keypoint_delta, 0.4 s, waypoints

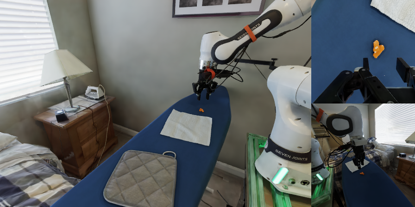R 271 361 827, 0 100 0, -98 0 -18, 48. Camera 434, 0 43 90, 100 1 0

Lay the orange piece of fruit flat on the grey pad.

R499567499501500500501501500
